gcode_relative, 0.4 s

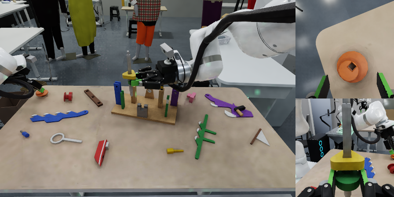R 467 45 232, -27 96 0, 96 27 3, 40. L 656 570 54, 47 -16 -87, -30 -95 1, 78. Camera -75 5 557, 79 -3 -61, -2 -100 2

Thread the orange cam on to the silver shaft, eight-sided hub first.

T1 G91 G1 X0.0 Y0.0 Z0.0 A0.0 B0.0 C0.0 S0.3
T2 G91 G1 X9.1 Y-3.5 Z-20.0 A0.7 B-0.6 C-0.5 S78.2
